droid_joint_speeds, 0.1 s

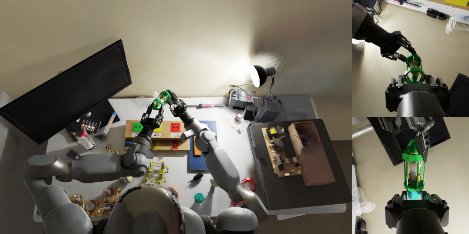R joints -51 66 -3 83 -37 15 8, 640 -38 229, 80 58 15, 15 -44 89, 34. L joints 16 -49 68 -110 116 40 55, 561 7 265, 95 -33 1, 30 86 -42, 53. Camera -20 -39 1305, 44 -3 -90, -2 -100 2

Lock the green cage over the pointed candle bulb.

[0.00, 0.00, -0.01, 0.00, 0.00, 0.00, 0.00, 1.00, 0.10, 0.03, -0.10, -0.05, 0.06, -0.07, 0.01, 0.89]
